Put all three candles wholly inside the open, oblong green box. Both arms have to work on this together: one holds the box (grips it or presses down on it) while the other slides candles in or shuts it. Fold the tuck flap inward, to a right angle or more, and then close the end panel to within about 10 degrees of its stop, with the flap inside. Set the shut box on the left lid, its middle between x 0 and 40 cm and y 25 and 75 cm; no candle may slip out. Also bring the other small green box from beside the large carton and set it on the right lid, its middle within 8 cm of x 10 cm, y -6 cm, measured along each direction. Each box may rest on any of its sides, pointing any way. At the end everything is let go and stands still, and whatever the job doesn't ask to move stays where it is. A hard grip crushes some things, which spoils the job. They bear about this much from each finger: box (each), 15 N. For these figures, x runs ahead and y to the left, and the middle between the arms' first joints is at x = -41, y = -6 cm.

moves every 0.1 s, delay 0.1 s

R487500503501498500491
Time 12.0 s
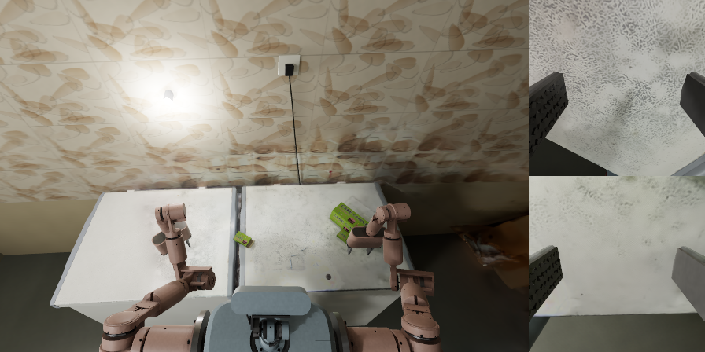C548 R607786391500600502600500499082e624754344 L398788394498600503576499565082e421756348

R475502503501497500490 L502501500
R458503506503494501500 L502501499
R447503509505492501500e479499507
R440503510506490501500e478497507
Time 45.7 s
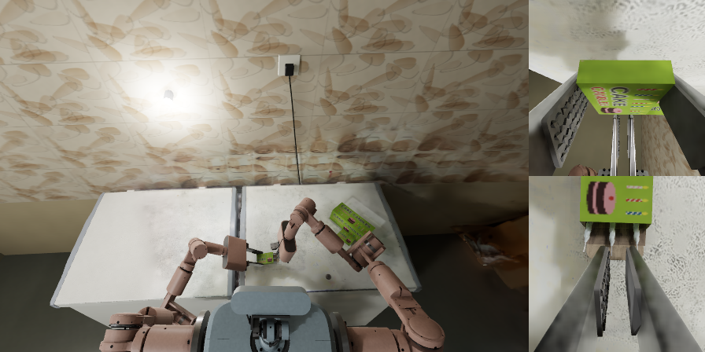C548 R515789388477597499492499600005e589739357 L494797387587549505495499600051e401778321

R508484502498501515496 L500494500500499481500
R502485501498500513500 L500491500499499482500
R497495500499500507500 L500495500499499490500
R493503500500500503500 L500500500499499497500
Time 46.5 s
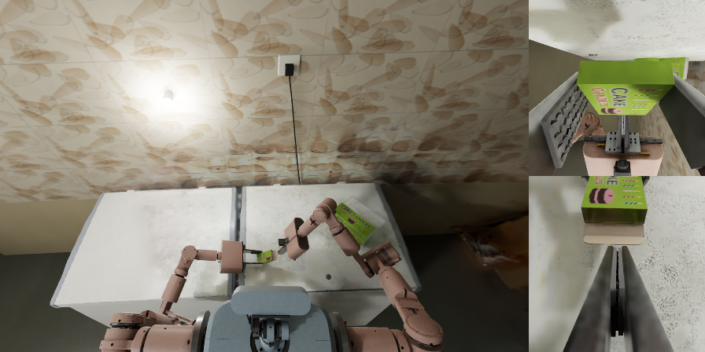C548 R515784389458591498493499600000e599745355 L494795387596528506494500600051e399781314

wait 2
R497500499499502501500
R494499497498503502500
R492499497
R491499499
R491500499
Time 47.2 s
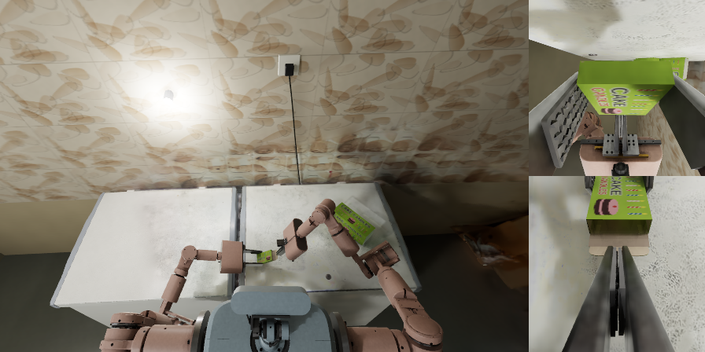C548 R513784387457590497494501600000e598745355 L494795387596528506494500600051e399781314

R491501499
R492502499
R493503499
R495504500
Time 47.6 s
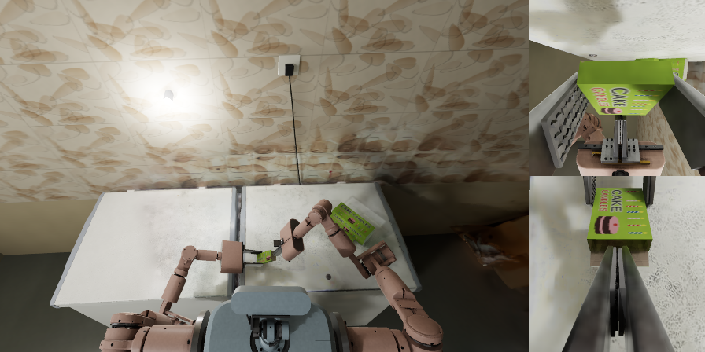C548 R509785387456590497494500600000e595745354 L494795387596528506494501600051e399781314

R497504500
R498504500
R499504500
R499502500
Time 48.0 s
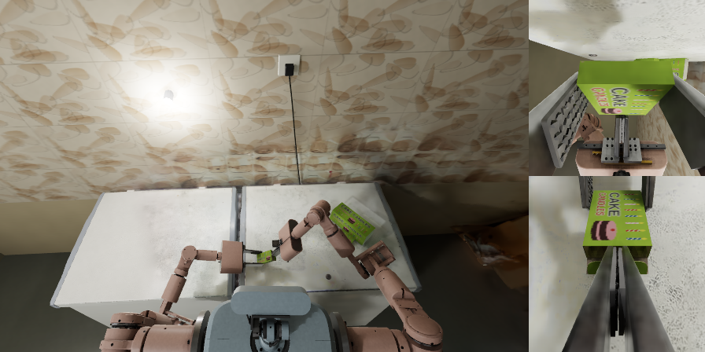C548 R508786388456590497495501600000e594746354 L494795387596528506494501600051e399781314

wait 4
R504501500
R509502501499500501500
R512503501
R516505501
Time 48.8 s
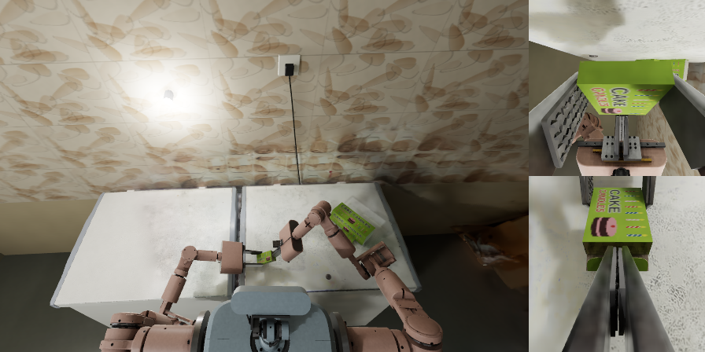C548 R509787388456590497495501600000e596747354 L494795386596528505494501600051e399781314

R514508501
R511510501
R506510500
R502510500
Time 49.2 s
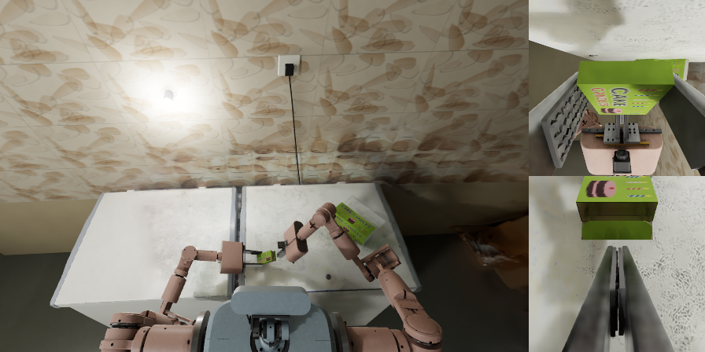C548 R514791388456590496495502600000e599749352 L494795386596528505494501600051e399781314

R497507500
R494503500
R493497499
R493492499
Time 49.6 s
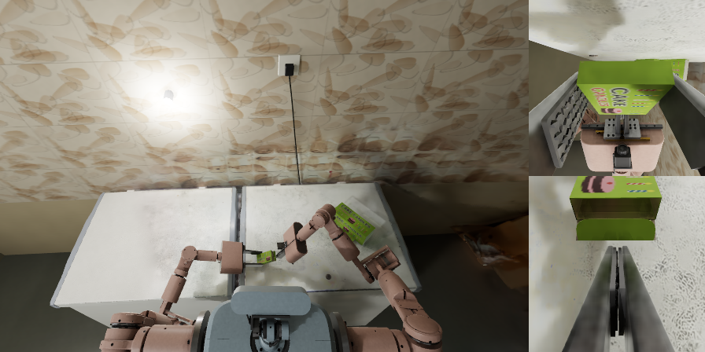C548 R513792388455589496495502600000e599749352 L494795386596528505494501600051e399781314

R493491500
R493491500
R492493499
R492496500
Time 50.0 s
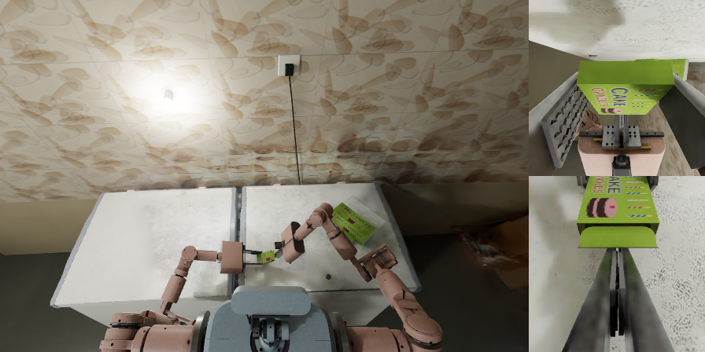C548 R510789387455589496495501600000e596748353 L494795387596528505494501600051e399781314

R493500500
R493502499
R496501499
hold
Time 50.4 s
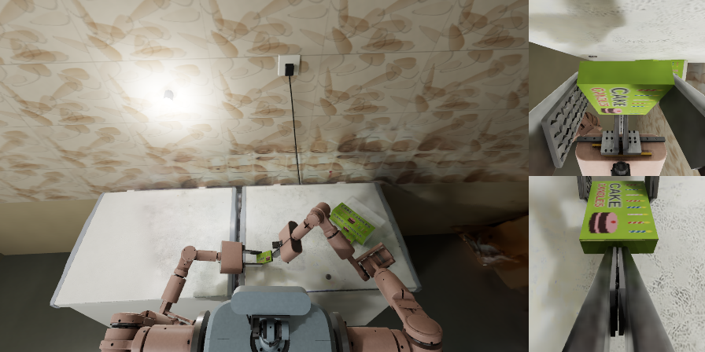C548 R508790388456590497495501600000e595748353 L493796387596528506493501600051e399781314

hold
hold
R510492502500501499500
R522484503501502499500
R541488509502506497500 L486499503500500502500
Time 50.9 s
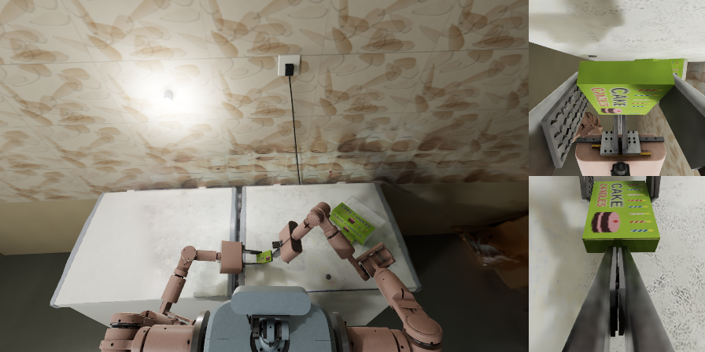C548 R509788387456590497496502600000e596747353 L493795387596528506494501600051e398781314

R557495515503510494500 L472499505500501504500
R564502517503513492500 L454499508500501507500
R566506517504515491500 L442499510500502509500
R568507517503517490500 L436499512500502512500
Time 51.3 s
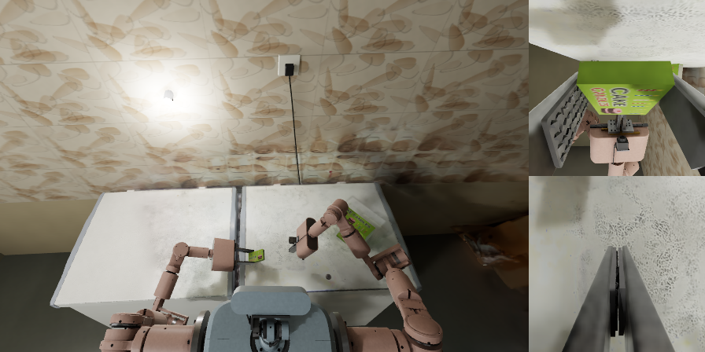C548 R531785393464593506511497599000e609746353 L481794389594534504496501600051e391778318

R568506518503518490500 L433500513500502514500e467481521
R567506517502518489500 L431501513501503515500e470478522
R568507516502519488500 L433501513501503515500
R567506517501519488500 L433501513501503515500
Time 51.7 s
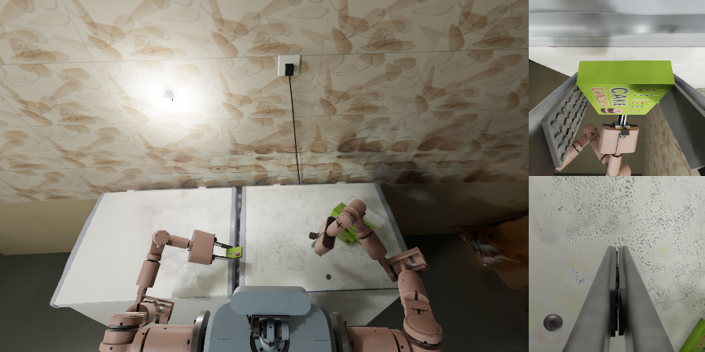C548 R559788399482597517536491593000e623744351 L453794394585552500500501600051e376770326

R567506516500519489500 L432500513501503515500
R567507515499518490500 L433501513501502514500
R567506516499517490500 L433502513501502513500e480474517
R565508516499516491500 L439512511500502511500e487480512
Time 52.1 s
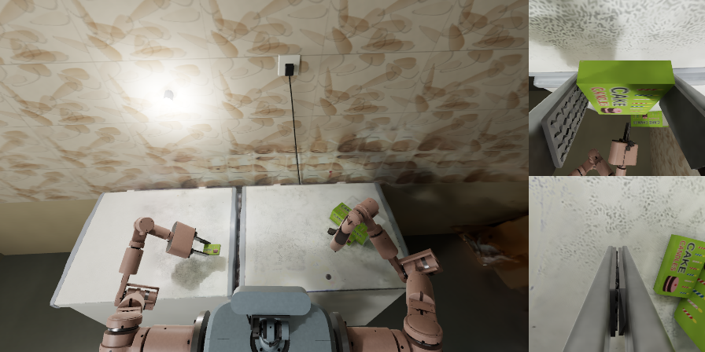C548 R590792406504598518560483578000e633741348 L422795399572570497505499600051e363758334

R563511514498514493500 L447520509500501509500
R551511511498510495500 L465522505500500505500
R540510509499506496500 L481522501
R521511505500503498500 L492515500
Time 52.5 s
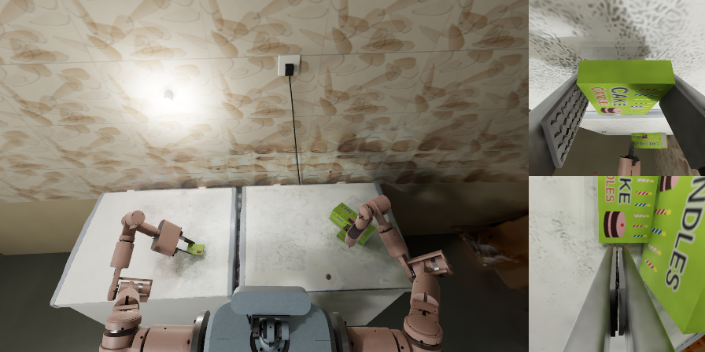C548 R611796411515598514570480569000e638739346 L406803403566575497506498600051e359753336

R507513500 L498508500
R502508499 L500503500500500500519
R502503499 L500501499500500500519
L499501500500500500507
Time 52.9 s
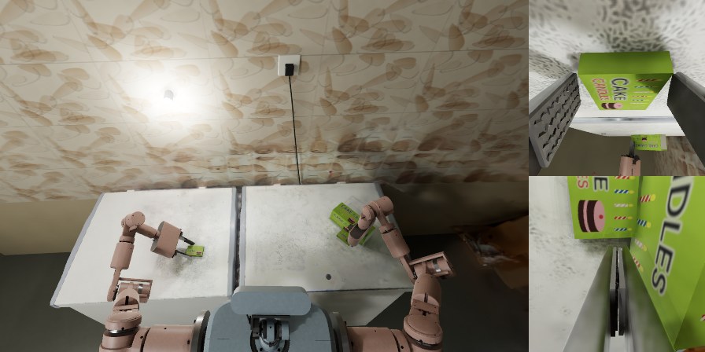C548 R613799412515598514570479568000e639740345 L406805402566575497506499600066e359753336

hold
hold
hold
hold
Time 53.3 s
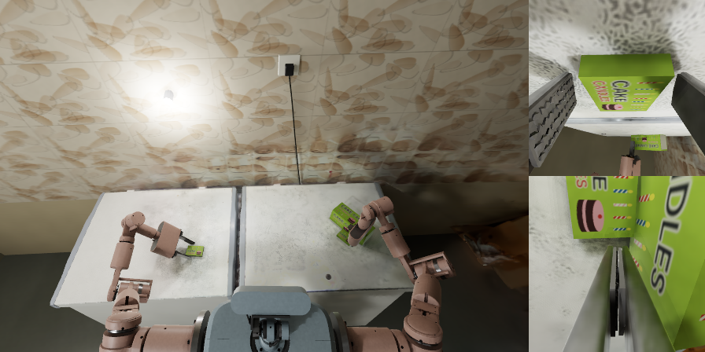C548 R613799412515598514571479568000e639740345 L406805402566575497506499600069e359753336

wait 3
R504507501 L495486500
R507514501501500499500 L489473499
R507517500501501498500 L481464498
R505518500501501499500 L475461497
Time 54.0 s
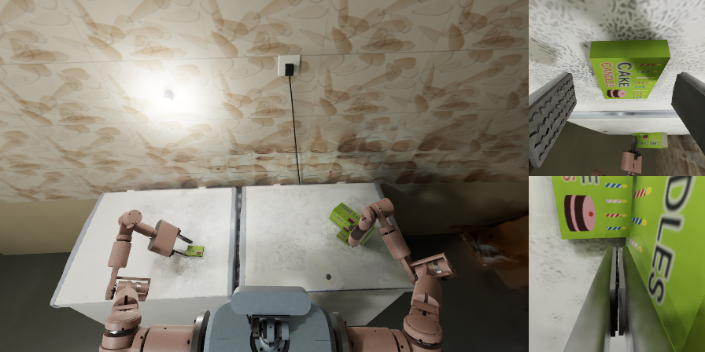C548 R615803413517597516570477567000e640741344 L402797401566575496507500600069e356750336

R502514500 L475469496
R500510499501500499500 L478479495
R498505501 L488490497
R496502503 L496497499e502501501
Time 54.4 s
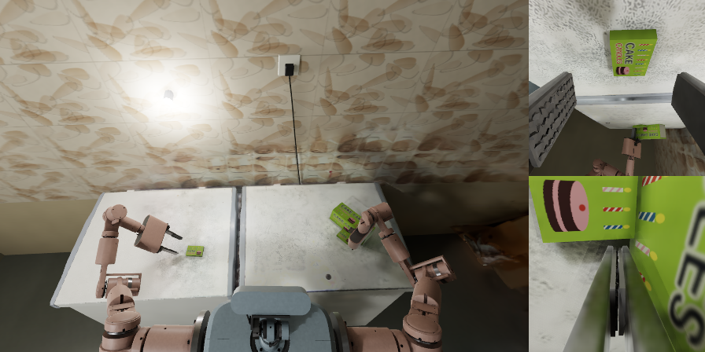C548 R616807413518597517571476567000e640743342 L394788400565576497506499600069e352745337

R492500506500499500500 Le504502502
R487500508500497500500
R481500512500495501500
R477500515500493501500
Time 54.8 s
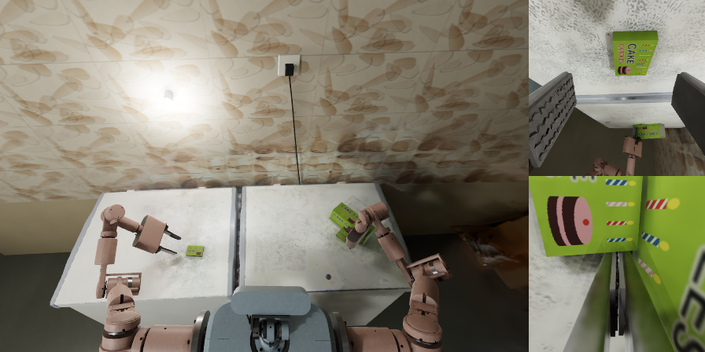C548 R613808416518597517568475569000e636743345 L393787399566575497506499600069e352745337

R473499517500492500500
R470499517500492500500
R469499516500492501500
R470499514500492501500
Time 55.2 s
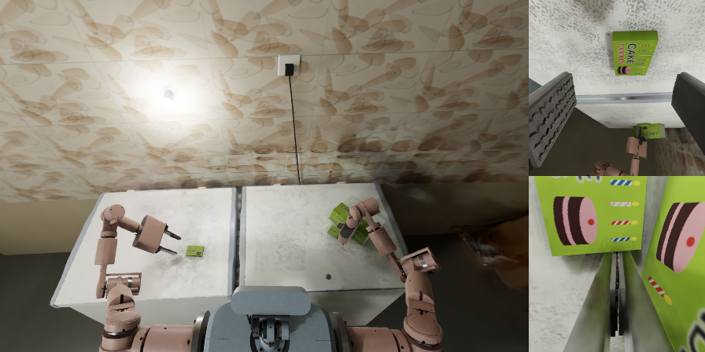C548 R603808422516597519561475576000e629742349 L393787399566575497506499600069e352745337

R475499511500494500500
R480499509500495500500
R489487504499497501500
R496476499497499502500
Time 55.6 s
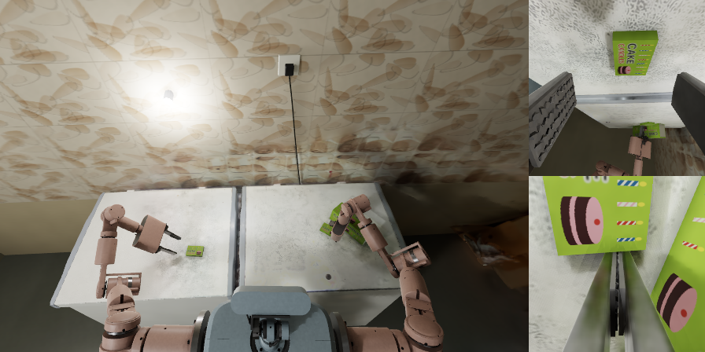C548 R595807426514597519554476581000e622739354 L393787399566575497506499600069e352745337

R482470505491500507500
R467468511485500510500
R463481513488500509540
R467496511493500506540
